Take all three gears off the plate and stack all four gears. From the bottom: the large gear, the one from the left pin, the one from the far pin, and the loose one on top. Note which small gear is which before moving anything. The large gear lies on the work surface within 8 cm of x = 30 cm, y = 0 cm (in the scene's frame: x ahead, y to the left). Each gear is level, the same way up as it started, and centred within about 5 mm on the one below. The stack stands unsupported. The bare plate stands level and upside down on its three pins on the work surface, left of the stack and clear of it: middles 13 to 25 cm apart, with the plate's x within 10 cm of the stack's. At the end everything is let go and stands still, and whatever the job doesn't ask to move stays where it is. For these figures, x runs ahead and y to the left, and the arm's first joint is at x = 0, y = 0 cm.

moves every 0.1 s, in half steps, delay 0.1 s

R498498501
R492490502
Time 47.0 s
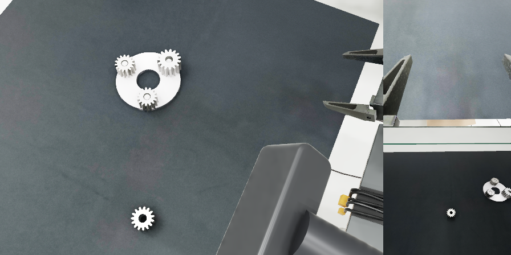C569 R562637321423547543547496588095

R487482504496498497500
R476472510496498496500
R465466511494496492500
R457466517493498490500
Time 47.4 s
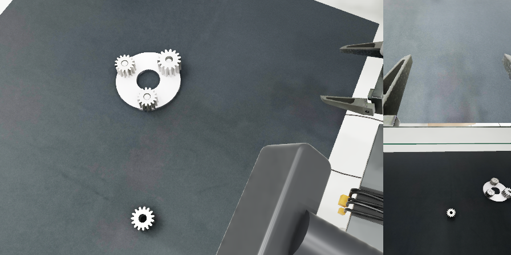C569 R558632323423549542546496589095

R444464523492498488500
R434470524491496487500
R422474528490496485500
R413482532490496485500
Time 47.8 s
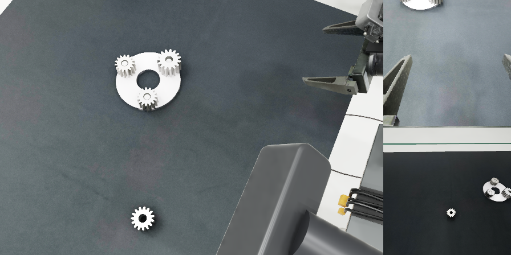C569 R547624328427556539545496589095

R403492535489496483500
R396506538489498483500
R389518537489496483500
R388534535488496481500
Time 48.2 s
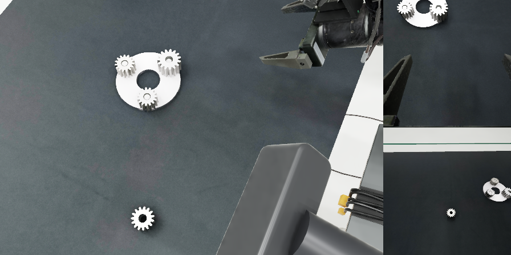C569 R528622335431563534543498590095

R387546534489496483500
R389560528489496483500
R396572525491496482500
R405576520492496484500
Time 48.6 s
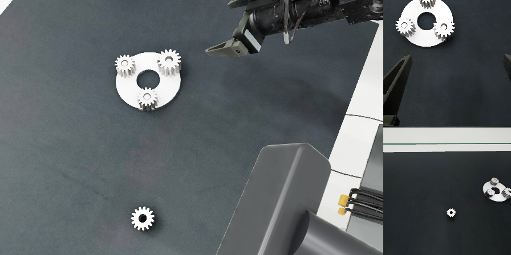C569 R507629341436571530541498591095

R413578514493496486500
R425576511494496487500
R436570507492496488500
R449562505494498492500
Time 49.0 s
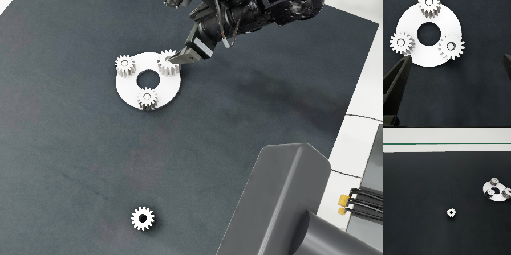C569 R493641345441576526539498592095

R462548501495498494500
R479534497497498495500
R487516497
R494506496
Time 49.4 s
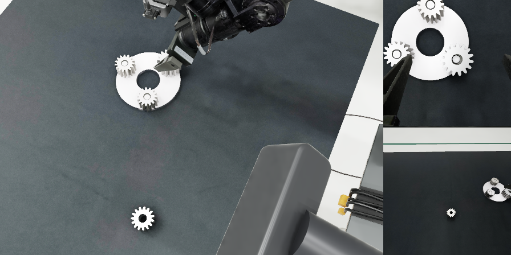C569 R488648345443579525538499592095

R496502497
hold
hold
R498526501498500501477
R499546503498500501477
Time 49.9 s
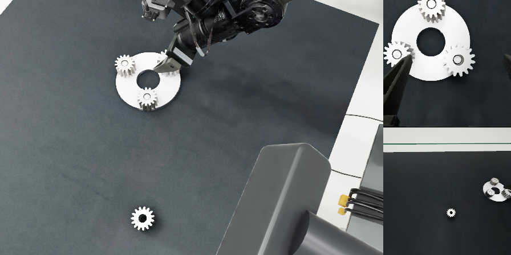C569 R487648345442577525538499592084

R505560502498500496488
R508544503
R505534502
R504528503
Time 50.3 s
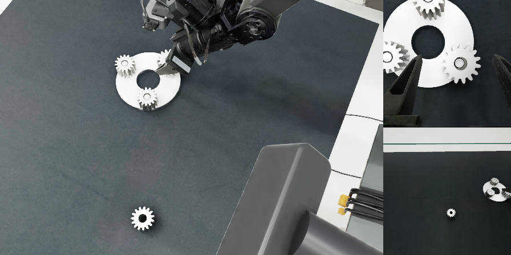C569 R487656345442578525538499592073

R504530503
R505528502
R504524500
R504522500
